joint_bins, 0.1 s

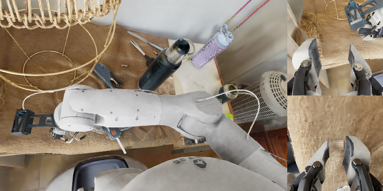R joints -27 -105 -7 -66 -23 3 69, 289 238 27, 3 29 -96, 99 -11 0, 21. L joints 165 -87 -132 -128 65 -45 15, 184 384 172, 93 -25 -27, -26 -97 2, 45. Camera 148 195 705, 33 -38 -86, -13 -92 36

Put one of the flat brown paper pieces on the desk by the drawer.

129 128 129 127 128 128 129 17 128 128 128 128 128 128 128 90
